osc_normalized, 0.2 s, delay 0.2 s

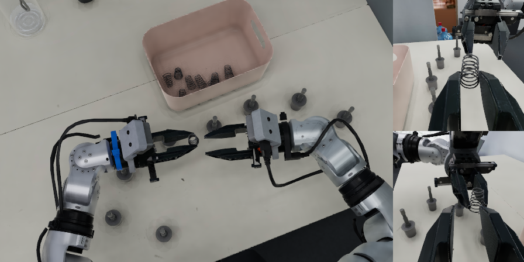R 286 -82 167, 25 96 -15, 97 -25 1, 25. L 307 -48 155, -11 -99 -6, -99 11 2, 17. Camera 73 17 954, 29 -10 -95, -32 -95 0

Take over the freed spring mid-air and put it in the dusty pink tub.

[0.000, 0.003, -0.004, 0.000, 0.000, 0.000, 0.38, 0.000, 0.000, 0.000, 0.000, 0.000, 0.000, 0.93]
